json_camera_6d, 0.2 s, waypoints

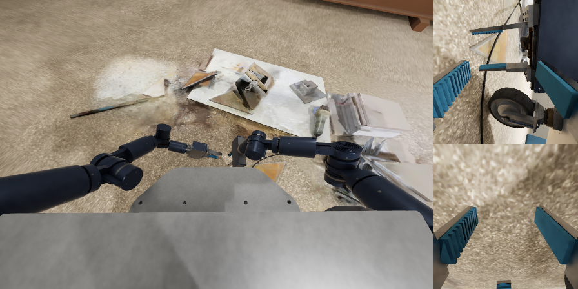R 78 93 846, -32 41 85, -3 90 -44, 55. L 4 63 789, 93 23 28, 34 -33 -88, 62. Base. Camera 879, 1 -44 -90
{"right": {"position": [0.078, 0.093, 0.846], "rotation": [0.948, 0.167, 0.271, -0.031, 0.896, -0.443], "gripper": 0.055}, "left": {"position": [0.004, 0.063, 0.789], "rotation": [0.108, -0.918, 0.382, 0.341, -0.327, -0.881], "gripper": 0.062}, "base": [0.000, 0.000, 0.000]}

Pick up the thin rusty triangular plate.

{"right": {"position": [0.078, 0.094, 0.846], "rotation": [0.948, 0.167, 0.271, -0.031, 0.896, -0.444], "gripper": 0.054}, "left": {"position": [0.004, 0.063, 0.789], "rotation": [0.108, -0.918, 0.383, 0.342, -0.327, -0.881], "gripper": 0.061}, "base": [0.001, 0.000, -0.020]}
